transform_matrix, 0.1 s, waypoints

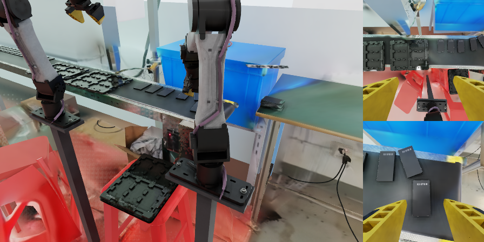R 356 -103 63, 55 9 -83, 17 -99 1, 64. L 271 359 310, 46 2 -89, 3 -100 0, 94. Camera -407 -476 439, 74 45 -50, 52 -86 0
right matrix: 0.817 0.166 0.553 0.356 0.142 -0.986 0.088 -0.103 0.559 0.007 -0.829 0.063; gripper: 0.064
left matrix: 0.889 0.034 0.456 0.271 0.029 -0.999 0.017 0.359 0.457 -0.001 -0.890 0.310; gripper: 0.094

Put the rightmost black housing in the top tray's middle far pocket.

right matrix: 0.821 0.161 0.548 0.359 0.137 -0.987 0.085 -0.097 0.554 0.005 -0.832 0.044
